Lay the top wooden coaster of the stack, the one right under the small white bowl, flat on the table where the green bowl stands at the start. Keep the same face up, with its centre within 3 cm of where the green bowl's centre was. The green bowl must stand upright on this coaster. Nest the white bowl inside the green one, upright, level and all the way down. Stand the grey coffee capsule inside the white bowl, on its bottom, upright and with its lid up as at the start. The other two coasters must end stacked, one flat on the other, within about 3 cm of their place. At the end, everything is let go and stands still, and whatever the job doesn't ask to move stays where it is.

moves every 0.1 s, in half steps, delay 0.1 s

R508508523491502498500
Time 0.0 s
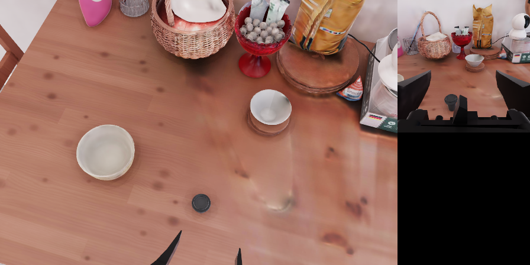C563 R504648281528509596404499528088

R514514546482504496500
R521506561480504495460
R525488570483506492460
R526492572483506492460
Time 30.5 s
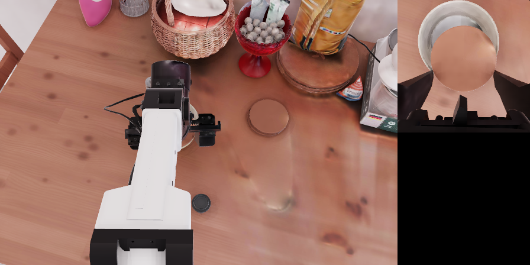C563 R487674337500596529400502493081

R436486486505486503490
R419486483505482503490
R442486491507488504490
R445490490505486505490
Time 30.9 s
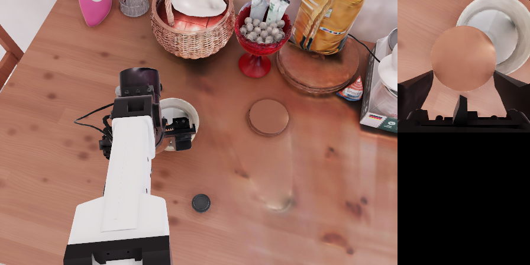C563 R475674333497596529402502483081

R439492488505482505490
R423494484505476505490
R425506485505480505490
R432520487505486505490
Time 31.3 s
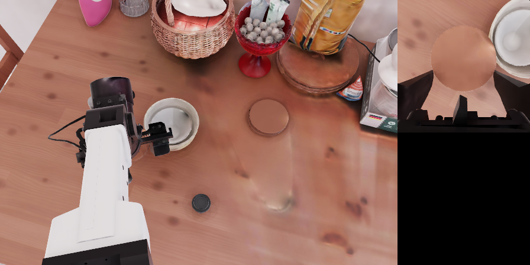C563 R464675329494596528404502472081

R448532491505494505490
R465536499505498505490
R478532504505502505490
R485514506505502505490
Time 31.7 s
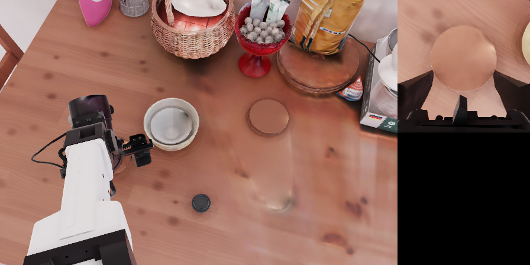C563 R456683326492596528405502467081

R489510507
R492512508
R493516506
R493510506
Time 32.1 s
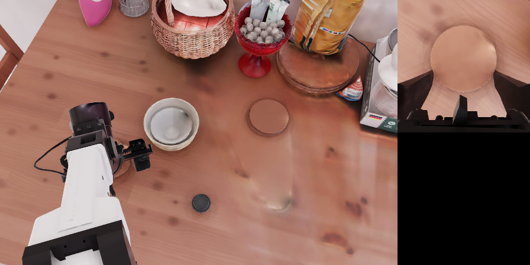C563 R455688326492595529405502468081

R493506506
R491506506
R493508506
R493508506
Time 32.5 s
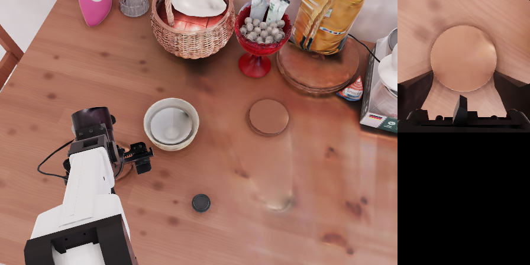C563 R455691326492595529405502468081

R493500506
R493498506
R495498503
R495498503
